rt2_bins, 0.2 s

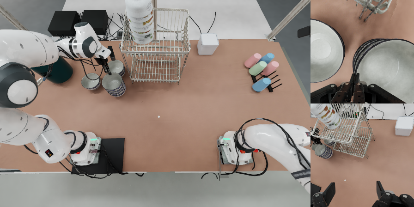R 248 -405 681, 37 41 -83, 32 -90 -30, 77. L 490 375 164, -15 -6 -99, -92 -35 16, 4. Camera -55 18 936, 36 1 -93, -1 -100 -2

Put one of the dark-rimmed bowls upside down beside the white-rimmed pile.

0 128 130 128 128 128 128 1 128 128 128 128 128 128 255
